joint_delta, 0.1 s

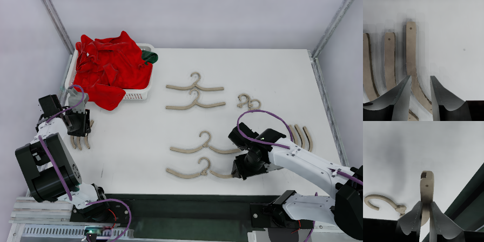R joints 41 70 42 -61 1 116, 128 -158 58, 1 1 -100, -97 -25 -1, 11. L joints 28 85 45 -19 24 31, 304 411 44, 59 -14 -80, -18 -98 3, 25. Camera -156 15 947, 48 2 -87, 3 -100 -1

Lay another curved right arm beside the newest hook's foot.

R500500500500500500489 L507498522517526514499
